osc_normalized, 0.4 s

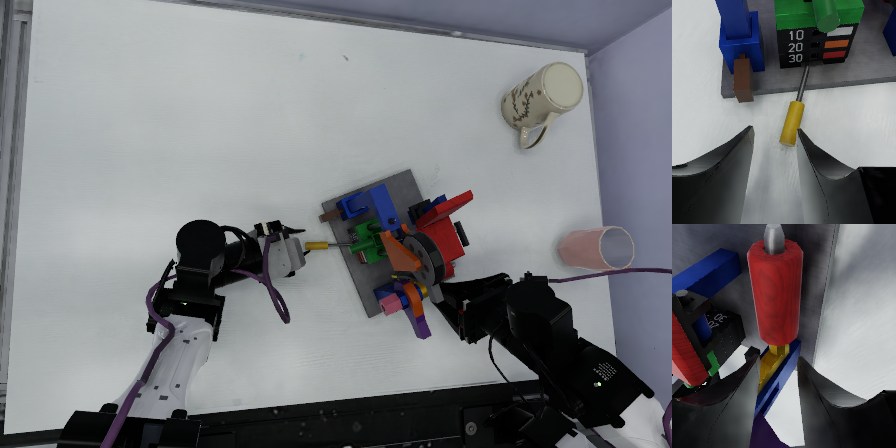R 253 -130 79, 46 18 -87, -82 -30 -49, 27. L 345 100 50, 29 -94 -19, -96 -28 -4, 31. Camera 297 199 700, 12 -23 -97, -2 -97 23

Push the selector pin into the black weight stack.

[0.000, 0.000, 0.000, 0.000, 0.000, 0.000, 0.32, 0.043, -0.030, -0.063, -0.017, 0.019, -0.190, 0.22]
